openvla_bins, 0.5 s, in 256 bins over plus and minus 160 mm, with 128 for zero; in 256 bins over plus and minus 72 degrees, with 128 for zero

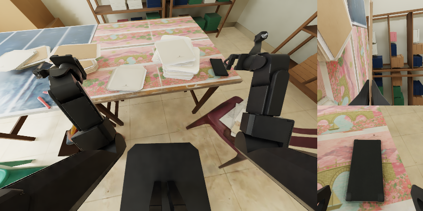R 404 -229 468, 4 -45 89, 100 2 -3, 99. L -384 -209 402, -37 -75 55, 7 -61 -79, 2. Base. Camera 405, -1 -48 -88

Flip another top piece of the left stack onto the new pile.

128 128 128 128 128 128 255 185 136 114 126 128 150 0 128 128 128
